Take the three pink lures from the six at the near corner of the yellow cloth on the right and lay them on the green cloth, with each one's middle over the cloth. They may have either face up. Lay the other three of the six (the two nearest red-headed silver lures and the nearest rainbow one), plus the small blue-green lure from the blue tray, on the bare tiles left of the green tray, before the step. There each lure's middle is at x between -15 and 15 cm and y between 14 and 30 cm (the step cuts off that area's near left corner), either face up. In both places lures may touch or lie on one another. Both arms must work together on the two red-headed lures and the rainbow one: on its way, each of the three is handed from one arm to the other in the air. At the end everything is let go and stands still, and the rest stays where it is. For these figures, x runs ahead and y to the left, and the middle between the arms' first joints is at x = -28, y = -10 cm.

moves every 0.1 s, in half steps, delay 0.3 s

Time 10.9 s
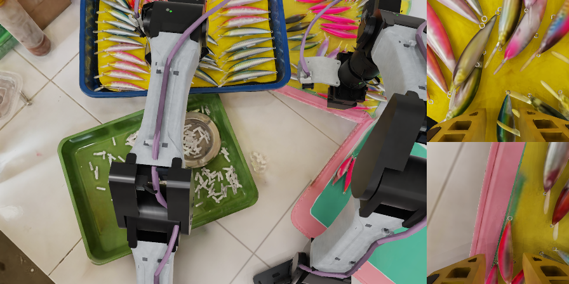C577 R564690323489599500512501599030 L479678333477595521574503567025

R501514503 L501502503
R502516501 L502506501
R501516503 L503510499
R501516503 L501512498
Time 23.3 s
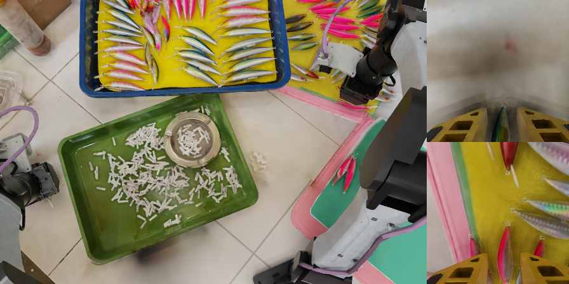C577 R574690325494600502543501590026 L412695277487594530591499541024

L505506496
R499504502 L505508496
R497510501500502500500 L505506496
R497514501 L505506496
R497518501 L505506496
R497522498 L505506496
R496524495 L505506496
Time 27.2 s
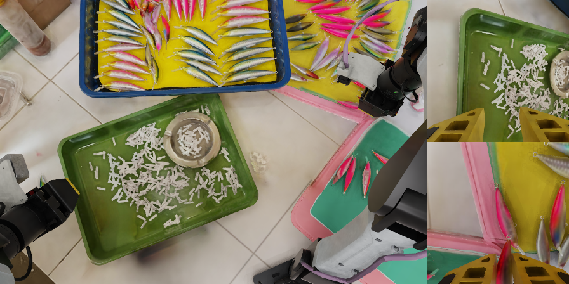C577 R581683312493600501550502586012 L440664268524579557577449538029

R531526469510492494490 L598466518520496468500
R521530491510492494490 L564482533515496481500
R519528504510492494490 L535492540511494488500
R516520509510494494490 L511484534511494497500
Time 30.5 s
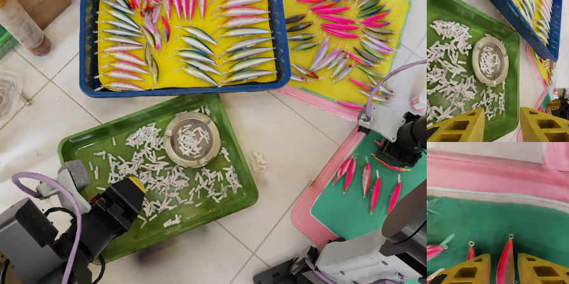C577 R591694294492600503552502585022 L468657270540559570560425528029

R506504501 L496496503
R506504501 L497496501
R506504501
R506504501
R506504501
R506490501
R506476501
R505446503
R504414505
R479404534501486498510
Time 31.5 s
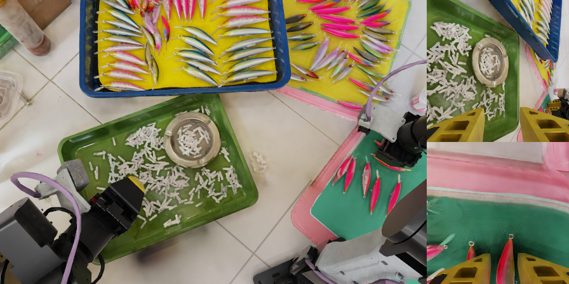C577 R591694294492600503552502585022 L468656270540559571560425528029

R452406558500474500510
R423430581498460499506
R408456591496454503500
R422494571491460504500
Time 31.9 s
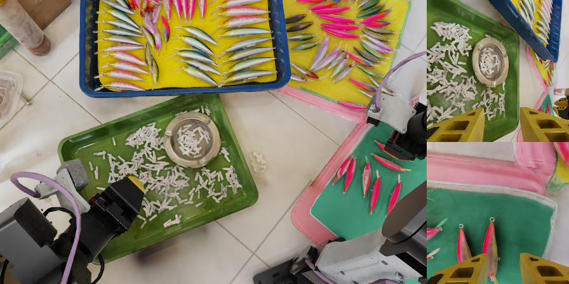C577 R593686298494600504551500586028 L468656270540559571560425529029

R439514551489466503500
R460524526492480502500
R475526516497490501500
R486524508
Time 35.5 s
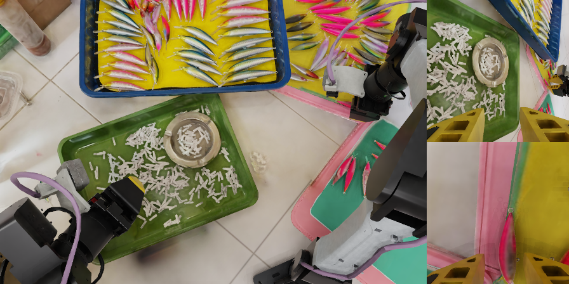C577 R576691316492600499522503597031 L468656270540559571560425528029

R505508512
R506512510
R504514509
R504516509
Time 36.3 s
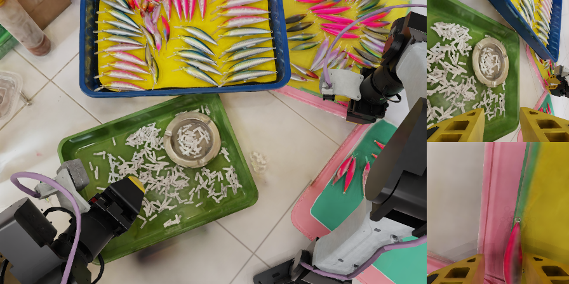C577 R576693316492600499522502598031 L468656270540559571560425528029

R505510507
R503510506
R503510506
R503510506
R503508506
R503508506
R503508506
R503508506
R502508505
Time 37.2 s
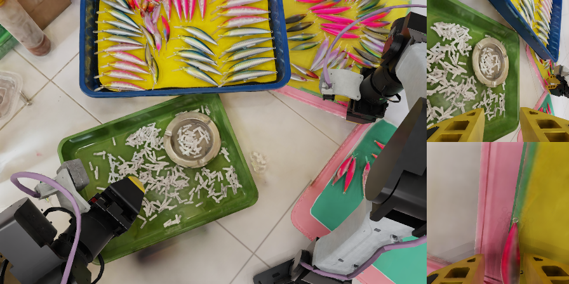C577 R576694317492600500522501598031 L468656270540559571560425528029

R502508505
R502508505
R502508505
R503508506
R503508504
R503508504
R503508504
R503506504500500500469
R503506504500500500469
R500506500498500499487
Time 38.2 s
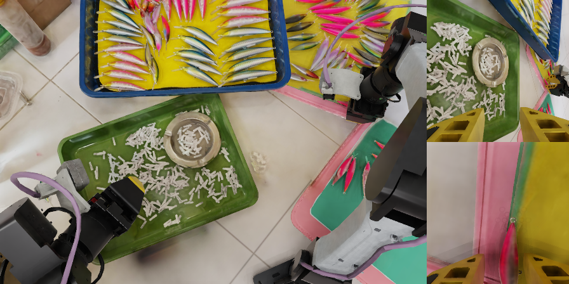C577 R576694317493600501522501597031 L468656270540559571560425528029

R501504498497500501487
R501490498497500501487
R501476498
R502444497
R505414498
R536410472501514498490
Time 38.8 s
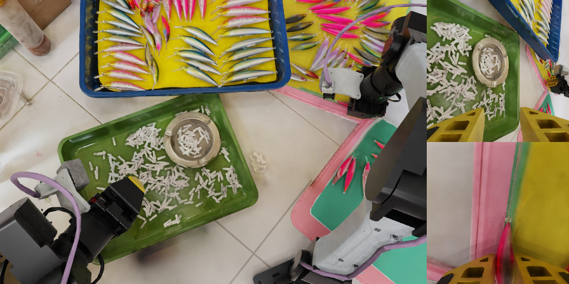C577 R576694317493600501522500597014 L468656270540559571560425528029

R565416440501528498490
R592442409501540498490
R606468396500544500490
R585496405497540501490
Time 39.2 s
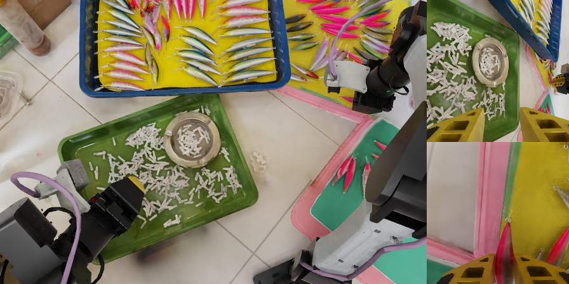C577 R578686317492600500524501597014 L468656270540559571560425528029

R567510425498532499490
R543522455501518498490
R530528480506508494490
R520530497508502493490
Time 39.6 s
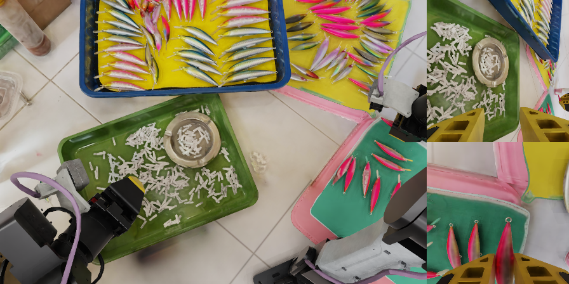C577 R594684301492600501548503588014 L468656270540559571560425528029

R516532504507500495490
R514526508507498495490
R514522508505498496490
R510520503
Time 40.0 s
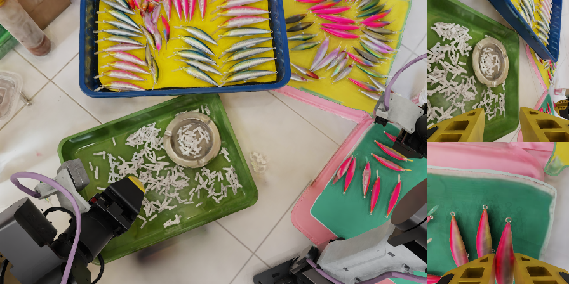C577 R597689296491600500553504585014 L468656270540559571560425528029

R509518500
R507516499
R505514498
R505510498501498498514
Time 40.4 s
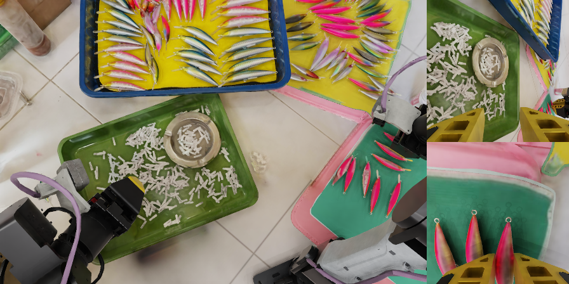C577 R598692297493600502553502585014 L468656270540559571560425528029

R506508497500498500508
R506506497500498500506
R505504498
R505504496
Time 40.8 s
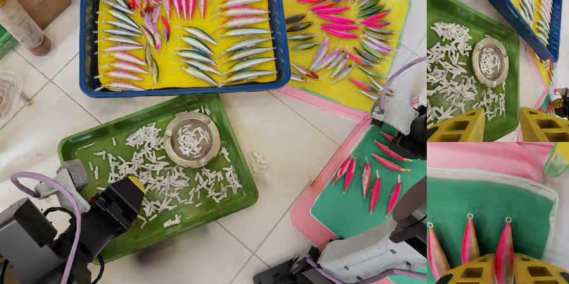C577 R598694297493600503553501585019 L468656270540559571560425528029

R505504496
R505504496
R505504496
R505504496
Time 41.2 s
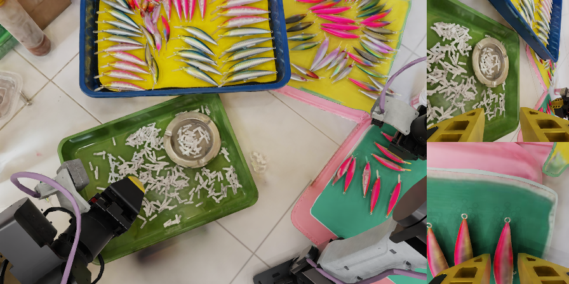C577 R598694297494600503553501585022 L468656270540559571560425528029

R505504496
R504504497
R504504497
R504504497
R504504497
R504492497
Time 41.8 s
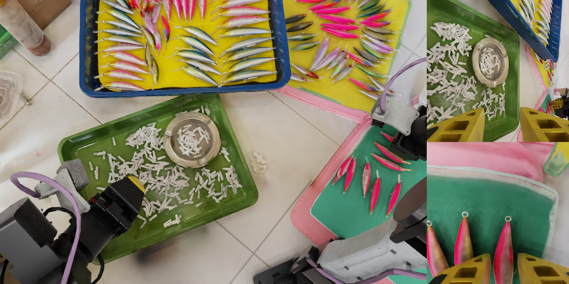C577 R598694297493600503552501585022 L468656270540559571560425528029

R504478497
R503446499
R501414503
R477404542500494496506
R451406571500490496506
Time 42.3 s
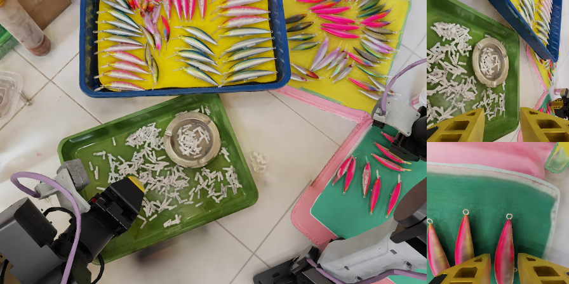C577 R598693297493600503552501585022 L468656270540559571560425528029

R423430601498486495500
R407458618496484495500
R410486612493488496500
R417500603490492497500
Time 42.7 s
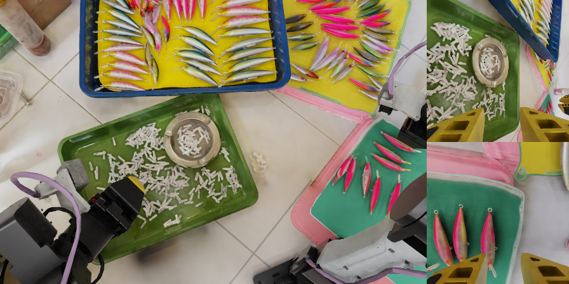C577 R597683304495600503548500588027 L468656270540559571560425528029

R436504581491496495500
R451504567497498494500
R467518539
R478530522
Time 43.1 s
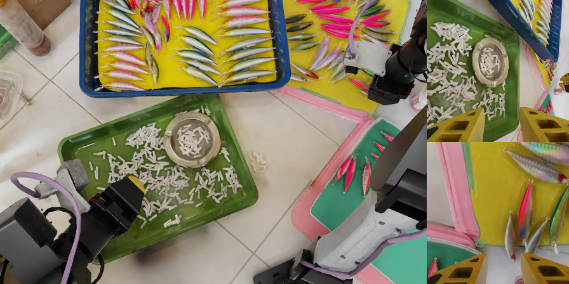C577 R583682325497600501537500593027 L468656270540559571560425528029

R489532515
R492534514
R491522509
R491510509
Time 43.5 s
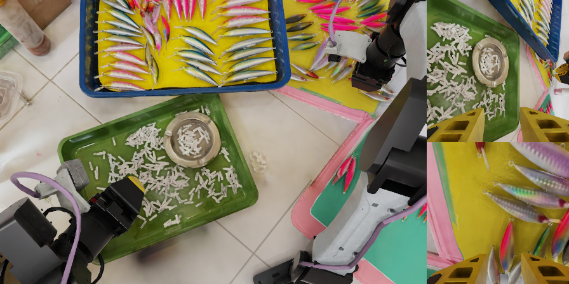C577 R579686331499600498536502593027 L468656270540559571560425528029

R491500511
R491496509
R489496508
R490496506
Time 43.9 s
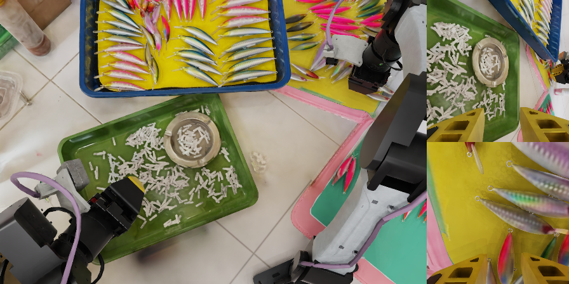C577 R579690331499600498536502593027 L468656270540559571560425528029

R490496506
R490496506
R490496506
R488496505
R490496506
R490496506
R491496504
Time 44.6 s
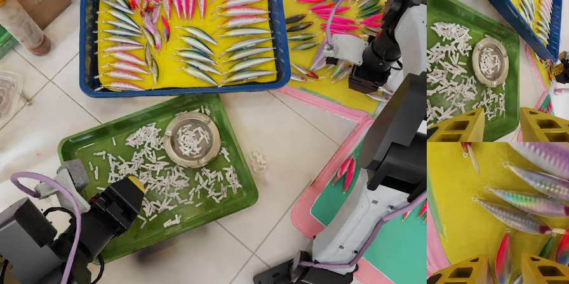C577 R579690331500600499537501593027 L468656270540559571560425528029

R493496505
R493496505
R493496505
R491496504
R493496505
R494496503
R495496504
R496496503
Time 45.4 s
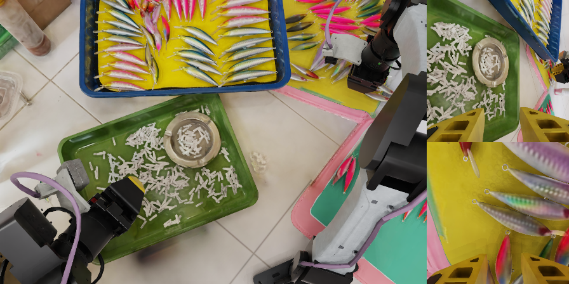C577 R578690331500600499537501593027 L468656270540559571560425528029

R496496503
R496496503
R496496503
R496496503
R493502501
R492506498
R495510497
R498510499
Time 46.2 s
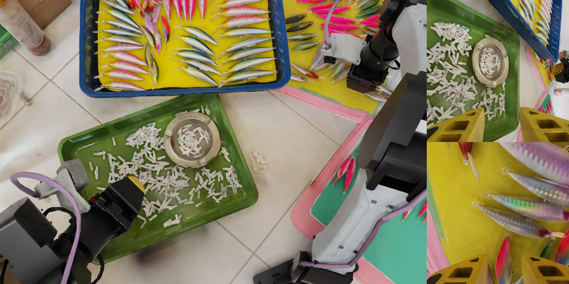C577 R578690332500600499537501593027 L468656270540559571560425528029

R501506503
R501508503
R499508502
R500510500
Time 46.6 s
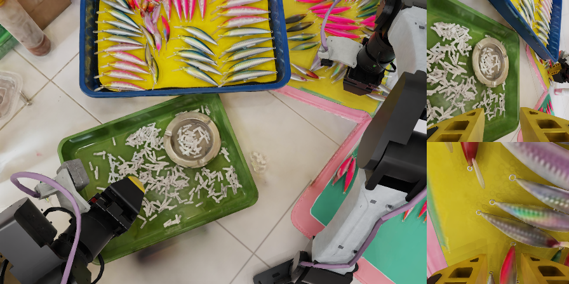C577 R577692331500600499537501593027 L468656270540559571560425528029

R500510500
R500514500
R500510500
R500508500
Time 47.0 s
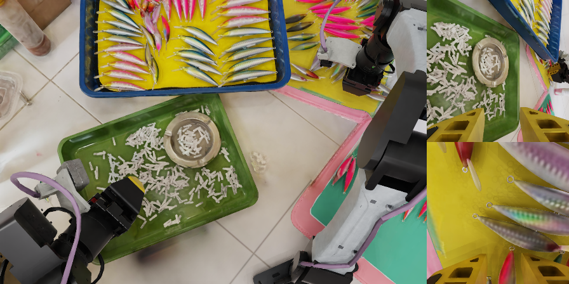C577 R577694331500600499537501593027 L468656270540559571560425528029

R500508500
R500508500
R500508500
R500508500
R500508500
R500508500
R500508500500500500473
R500508500500500500473
R499506497497500501489
R498506495497500501491
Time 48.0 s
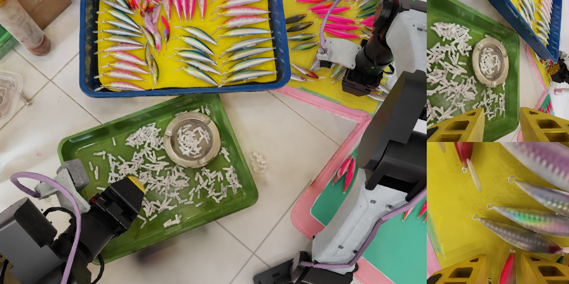C577 R577694331500600500537500593019 L468656270540559571560425528029

R498492495496504503491
R498480495495506504491
R498446492494510506491
R498416492495514509491
R482384479497522514491
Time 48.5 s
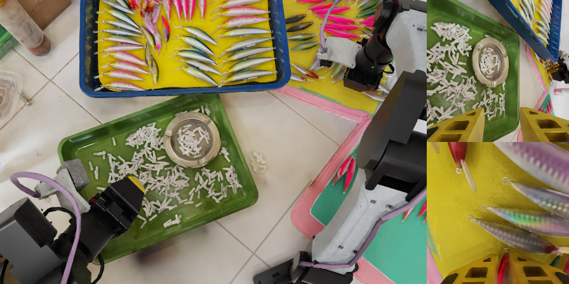C577 R577694332500600500538500593010 L468656270540559571560425528029

R463366459494530519491
R425372429494534524491
R397376413495536525491
R372398401498534524491
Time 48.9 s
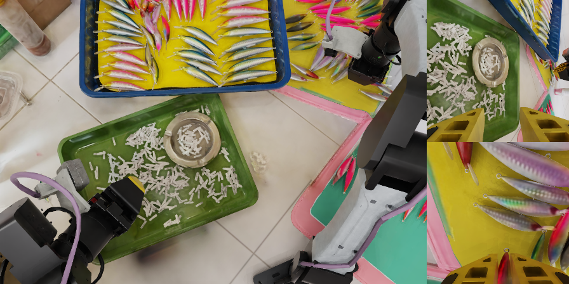C577 R576685332498600498543503590010 L468656270540559571560425528029

R357422400495534525491
R354444409490534526491
R357452420486536529491
R354458430480536532491
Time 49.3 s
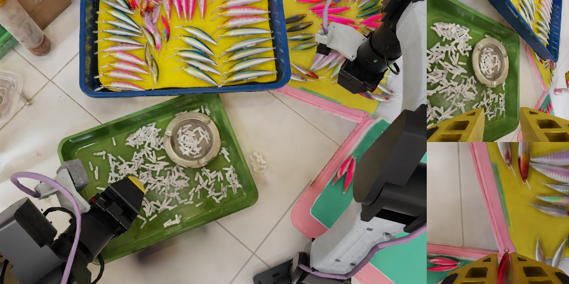C577 R563670320489599496556509582010 L468656270540559571560425528029

R348460431473536536491
R345460434470536538491
R342460435467536539491
R342456435467536539491
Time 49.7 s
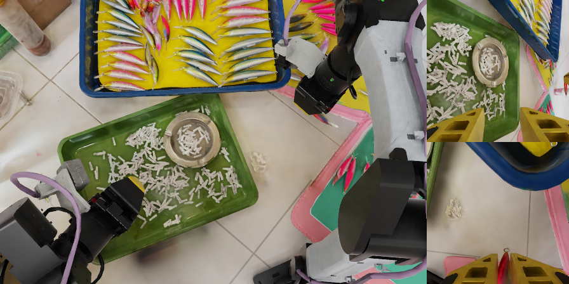C577 R540666308478597490564522573010 L468656270540559571560425528029

R340454438466536541491
R341452441466536541491
R339452447468536542491
R343452453469536542491
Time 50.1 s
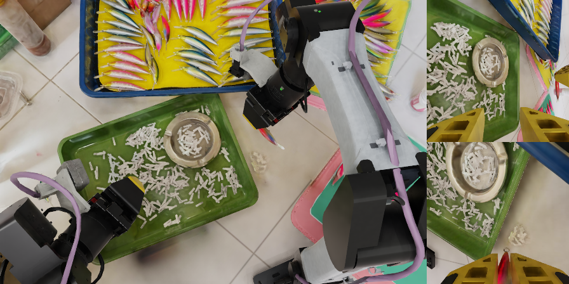C577 R516664299463590478568543559010 L468656270540559571560425528029

R345450457469536542491
R365456471477532537491
R381462479483528534491
R400474490493520526491
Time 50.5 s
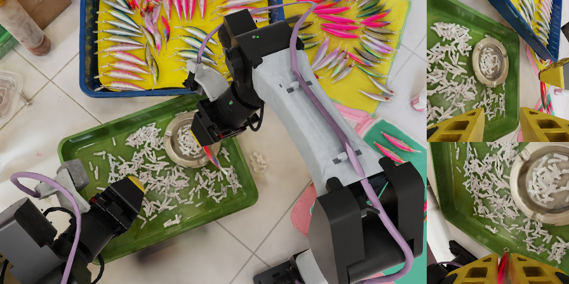C577 R493662288448579468568561540010 L468656270540559571560425528029

R411482496499514518491
R426484502506510515491
R438488504507506513491
R461490508505506512491
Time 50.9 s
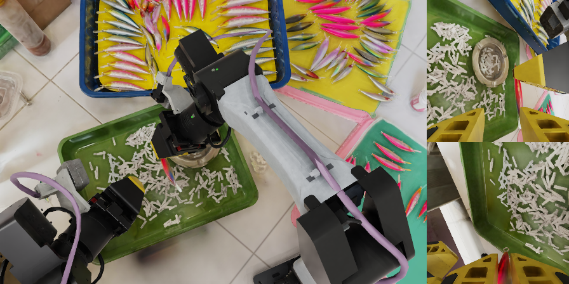C577 R476663283439571466567570526010 L468656270540559571560425528029

R478488511504504509491
R489488512504504509491
R491488509503502506491
R492488507503500506491
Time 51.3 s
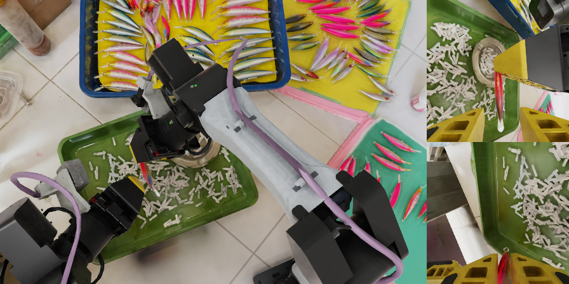C577 R468663281436570468566571524010 L468656270540559571560425528029

R493488505503500506491
R494488506505498507491
R494488506505498507491
R493488505505498507491
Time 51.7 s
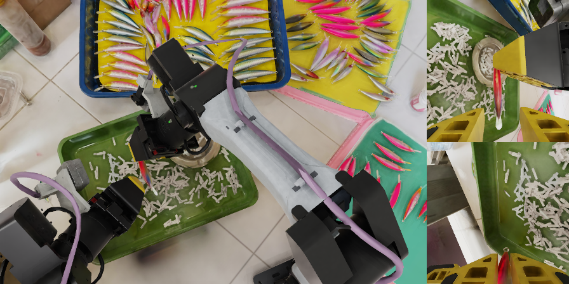C577 R468663282436570469566571523010 L468656270540559571560425528029

R494488506505498507491
R494488506505498507491
R493488505505498507491
R493488505505498507491
R494488506505498507491
R494488506505498507491
R494488506505498507491
R493488505505498507491
R493488505505498507491
R494488506503498506491
R494488506503498506491
R495488504503498506491
R495488504503498506491
R495488504503498506491
R495488504503498506491
R495488504503498506491
R495488504503498506491 L505514512
R494490503503498506491 L511526522
R494490503503498506491 L516538532
R495492504 L515548534
